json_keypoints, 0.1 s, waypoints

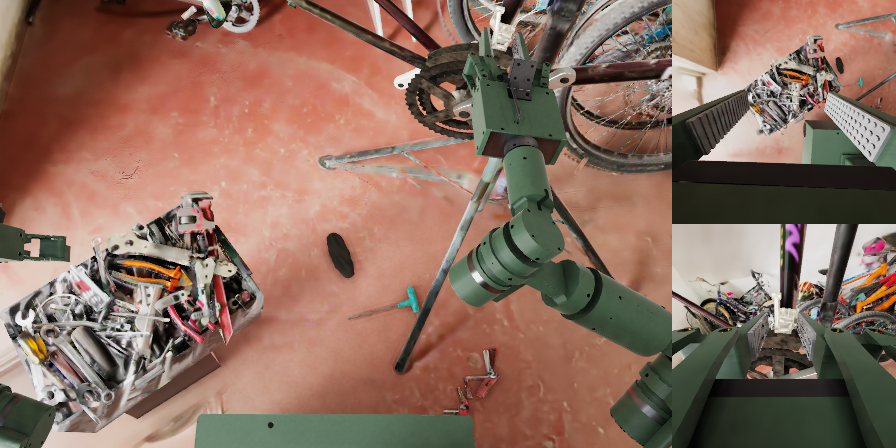R 632 -232 923, 96 -8 -26, -11 -99 -8, 37. L 395 429 751, 30 0 -95, 0 -100 0, 85. Camera 54 -4 1557, 43 0 -90, 0 -100 0
{"right": {"points": [517.0, -222.0, 954.3, 635.3, -203.4, 925.0, 629.3, -259.8, 920.1]}, "left": {"points": [359.0, 428.8, 865.2, 395.5, 376.2, 750.9, 395.3, 481.4, 750.9]}}

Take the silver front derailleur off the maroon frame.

{"right": {"points": [522.0, -222.9, 951.8, 638.5, -222.8, 921.3, 636.3, -242.6, 919.6]}}
